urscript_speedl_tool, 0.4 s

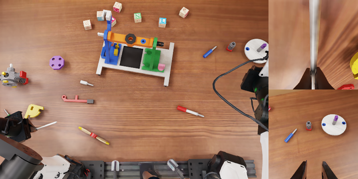R 374 652 265, 22 62 75, 96 0 -28, 19. L -383 836 106, 22 97 8, -35 0 94, 6. Camera 886, -1 95 30, 100 1 0

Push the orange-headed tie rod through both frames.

speedl(in_tool([0.000, 0.000, 0.000, 0.00, 0.00, 0.00]), a=5) # right
rq_move(208) # right
speedl(in_tool([-0.029, 0.024, -0.050, -0.04, 0.00, 0.06]), a=5) # left
rq_move(255) # left
